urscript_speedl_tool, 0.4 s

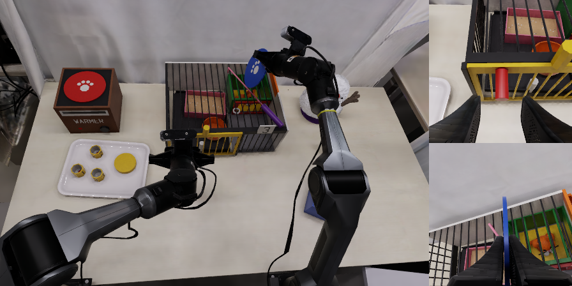R 218 573 605, -27 62 74, 92 38 2, 4. L -21 680 355, -6 67 74, 100 2 6, 35. Camera 867, 9 87 48, 99 -10 0

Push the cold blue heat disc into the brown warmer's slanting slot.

speedl(in_tool([-0.069, -0.096, 0.009, 0.18, -0.19, 0.18]), a=5) # right
rq_move(255) # right
speedl(in_tool([0.025, -0.023, -0.031, 0.00, 0.08, 0.33]), a=5) # left
rq_move(164) # left
